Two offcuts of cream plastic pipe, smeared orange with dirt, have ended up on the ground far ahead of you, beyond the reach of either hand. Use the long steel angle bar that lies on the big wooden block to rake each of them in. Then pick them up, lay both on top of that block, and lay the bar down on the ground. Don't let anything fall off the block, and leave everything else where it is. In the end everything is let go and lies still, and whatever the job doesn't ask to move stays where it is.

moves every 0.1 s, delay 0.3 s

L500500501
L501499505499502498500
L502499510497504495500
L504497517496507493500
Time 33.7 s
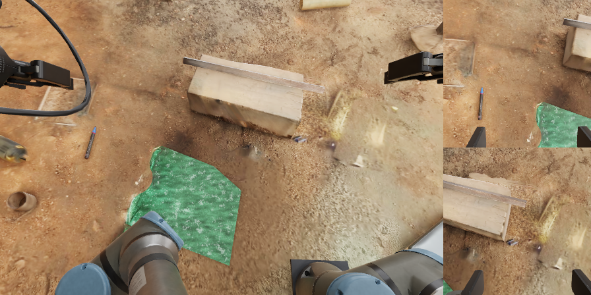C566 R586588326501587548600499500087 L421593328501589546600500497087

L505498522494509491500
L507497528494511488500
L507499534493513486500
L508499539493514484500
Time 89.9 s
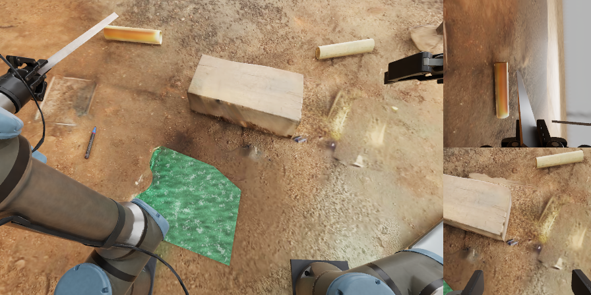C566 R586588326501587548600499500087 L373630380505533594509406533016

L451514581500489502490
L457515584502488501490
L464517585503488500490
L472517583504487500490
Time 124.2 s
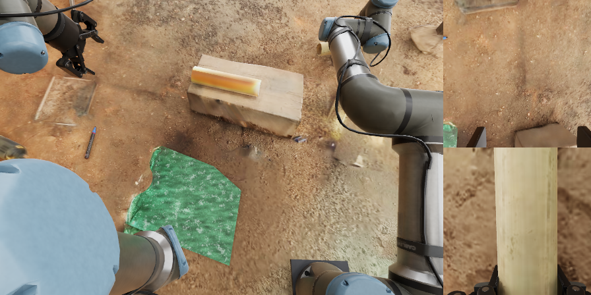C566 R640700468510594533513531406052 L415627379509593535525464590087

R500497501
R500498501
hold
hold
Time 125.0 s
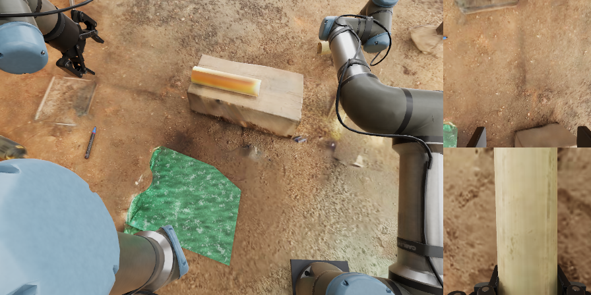C566 R640699468510594533514532406052 L415627379509593535525464590087

R465472493500504501490
R448456488500506501490
R436447480500507502490
R428441470500507502490
R426440459500508502490
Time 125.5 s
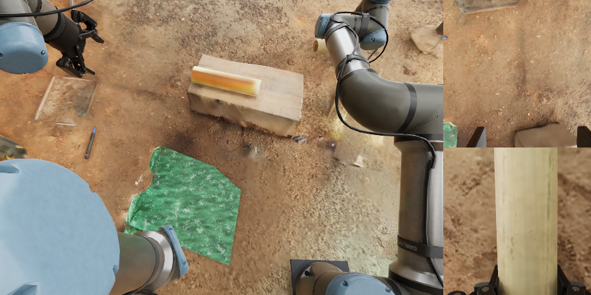C566 R634695467510594533511531406052 L415627379509593535525464590087

R428443450500508501490
R435450444501509501490
R443457443501508501490
R455466446501507501490
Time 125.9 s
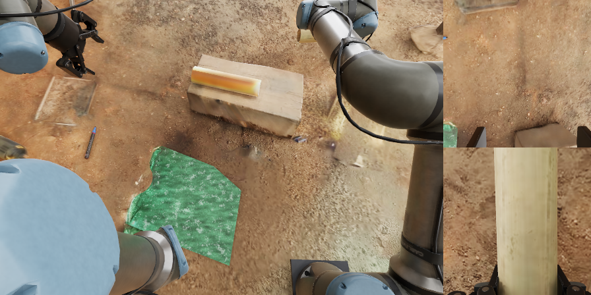C566 R609675457511594531502531405052 L415627379509593535525464590087

R467475457501505501490
R481485472
R492494488
R498498498
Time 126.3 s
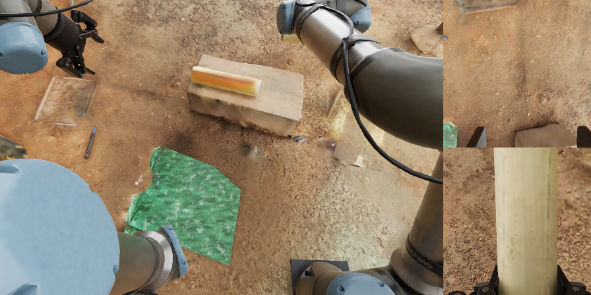C566 R586658434513594530491531405052 L415627379509593535525464590087

hold
hold
hold
hold
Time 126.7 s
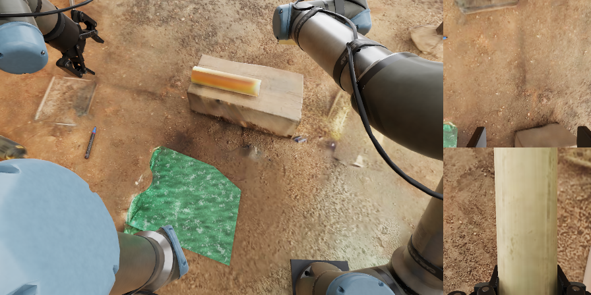C566 R583656429513594530489532406052 L415627379509593535525464590087

R490502496500501500490
R466507483500504501490
R436514465500507501490
R417517450500509502490
R417518442500510502490
R431516445501509502490
R456511460501506501490
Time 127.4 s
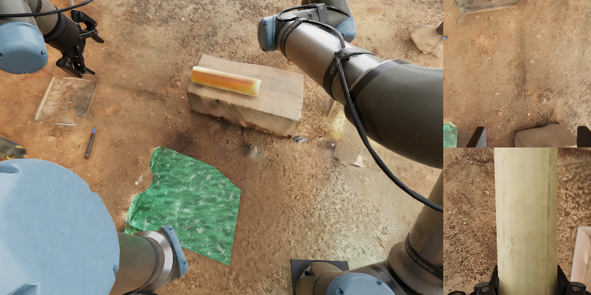C566 R568659421514594529484532407052 L415627379509593535525464590087

R481505482
R496501496
hold
hold
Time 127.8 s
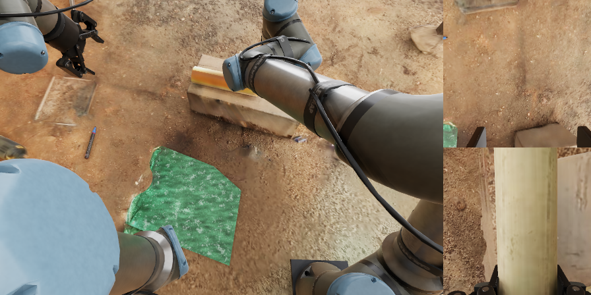C566 R545664404515595529474532409052 L415627379509593535525464590087

hold
R501502500
R501504500
R502506499
R502506499
R502506499
R501506499
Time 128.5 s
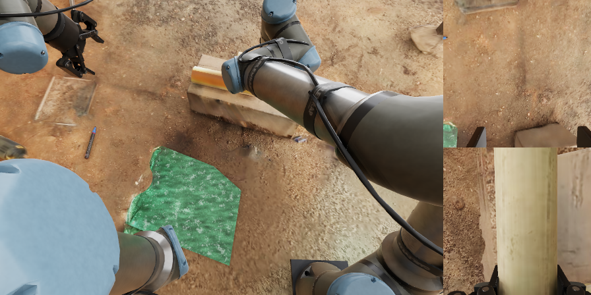C566 R545665403515594529474532409052 L415627379509593535525464590087

R501506499
R501505499
R502505499
R502505498
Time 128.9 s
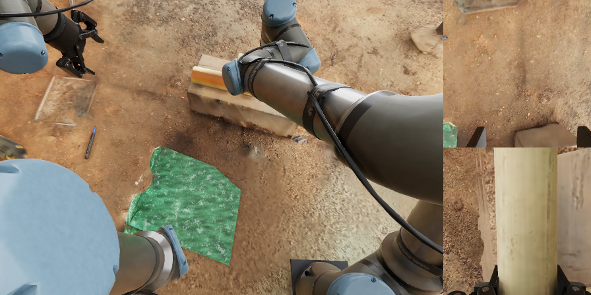C566 R545666403515594529474532409052 L415627379509593535525464590087

R501504499
R501504499
R501504499
R501504499
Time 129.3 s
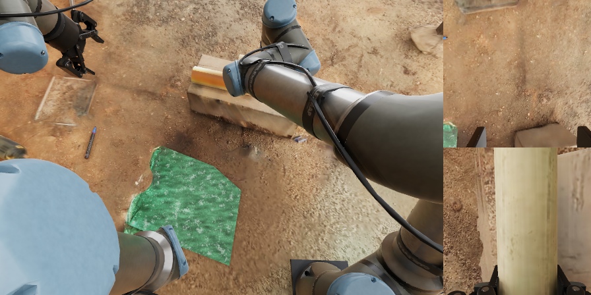C566 R546667403515594529474532409052 L415627379509593535525464590087

R501505499
R501505499
R501505499
R501505499
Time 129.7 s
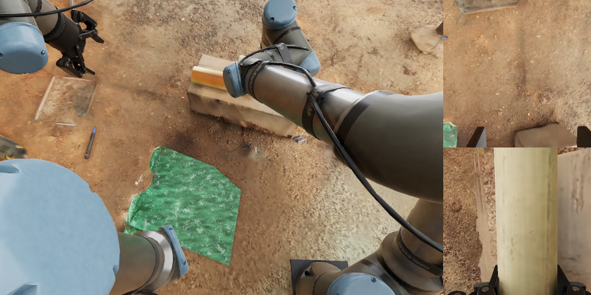C566 R546668403515594529474532409052 L415627379509593535525464590087

R501504499
R501503499
R501502499
R501502499
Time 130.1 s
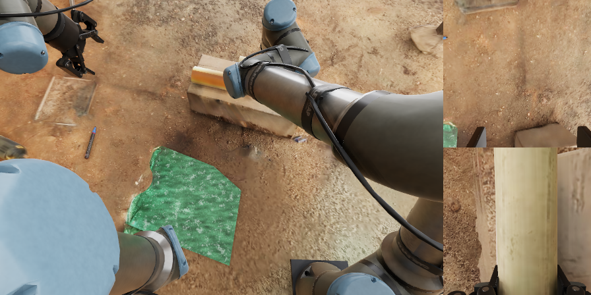C566 R546669403515594529474532409052 L415627379509593535525464590087

R500502499
hold
hold
hold
hold
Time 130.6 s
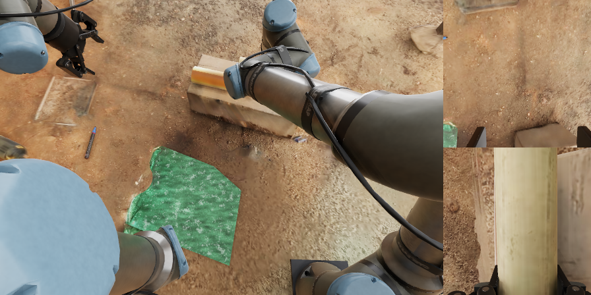C566 R546669403515595529474532409052 L415627379509593535525464590087

R500500500500501500536
R500500500500501500536
R500500500500500500536
R500499500500500500526
R500499500500500500512
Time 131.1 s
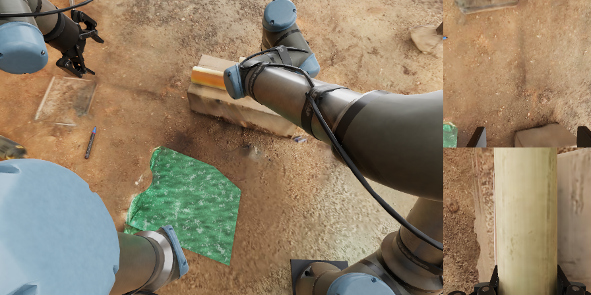C566 R546670403515595529473532409057 L415627379509593535525464590087

hold
hold
hold
hold
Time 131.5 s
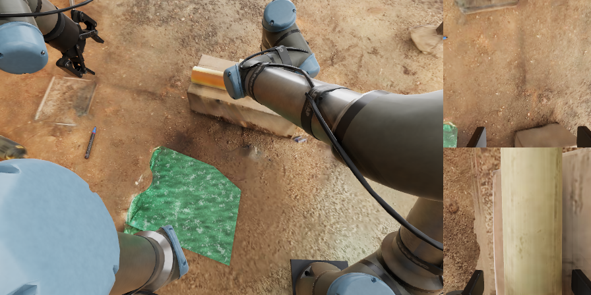C566 R546670403516595528473532409087 L415627379509593535525464590087

hold
R499494499
R498488497
R497484496
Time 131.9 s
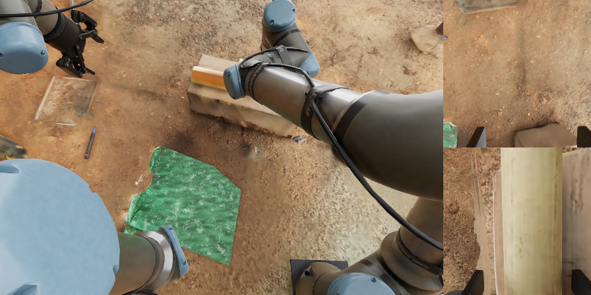C566 R546670403516595528473532409087 L415627379509593535525464590087

R498485495
R498485496
R498485496
R497485496
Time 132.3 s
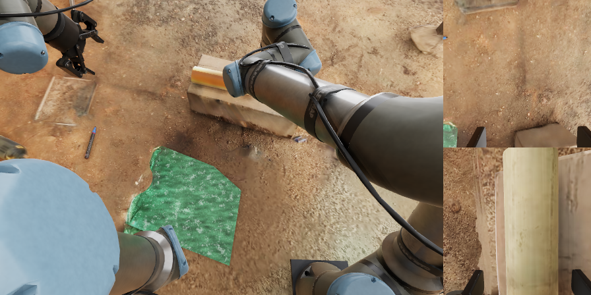C566 R546666402516595528473532409087 L415627379509593535525464590087

R497485495
R498491497
R500496499
hold
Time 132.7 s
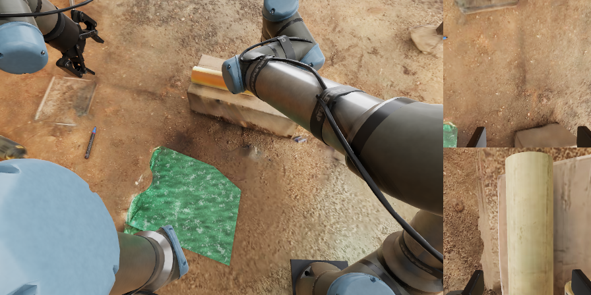C566 R545660400516595528473532409087 L415627379509593535525464590087

hold
R517490499
R558465493
R606435479
R634419462
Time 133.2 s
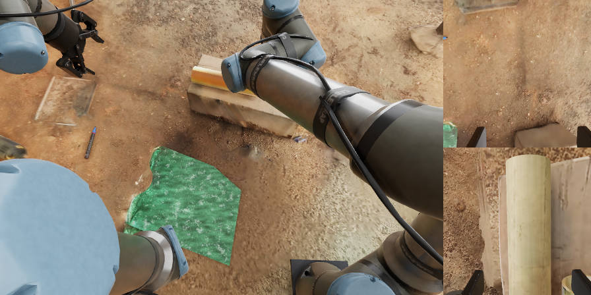C566 R545658400516595529473532409087 L415627379509593535525464590087

R589446470
R574455466
R549470473
R542474477
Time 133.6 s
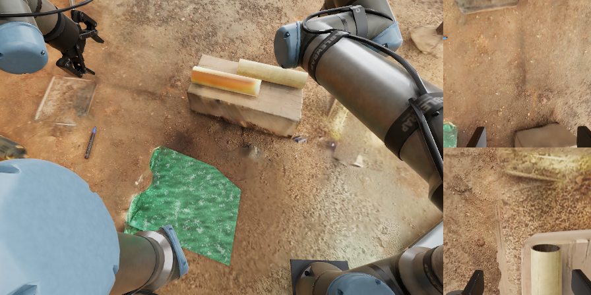C566 R580637392516594529473532409087 L415627379509593535525464590087

R509495494
hold
hold
hold
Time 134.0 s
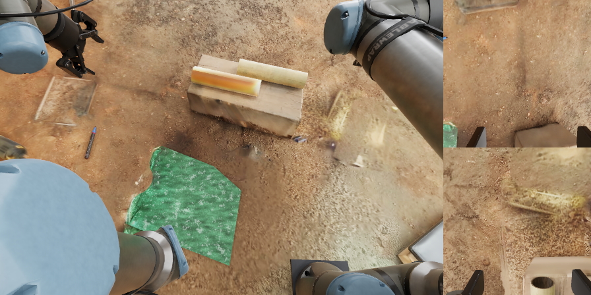C566 R598626383516595529473532409087 L415627379509593535525464590087

hold
hold
hold
hold
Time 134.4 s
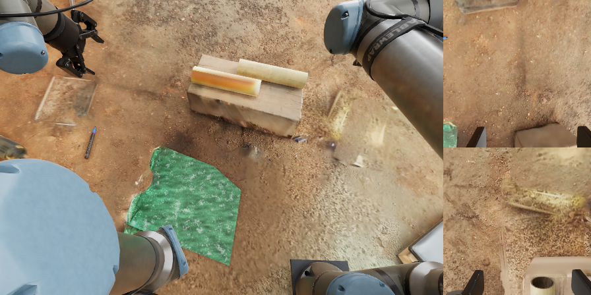C566 R598626383516595529473532409087 L415627379509593535525464590087

hold
hold
hold
hold
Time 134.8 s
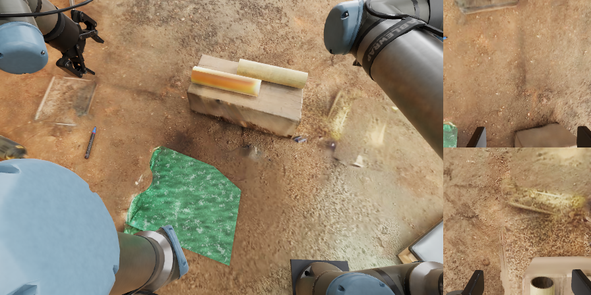C566 R597626383515595529473532409087 L415627379509593535525464590087

hold
hold
hold
hold
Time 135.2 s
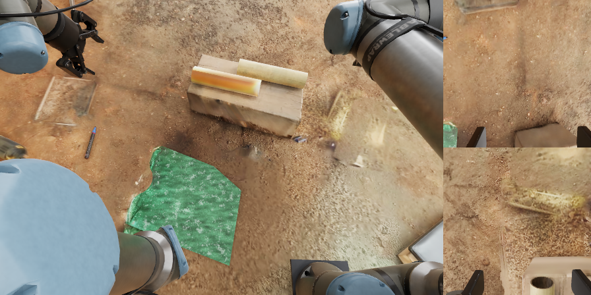C566 R597626383515595529473532409087 L415627379509593535525464590087

done
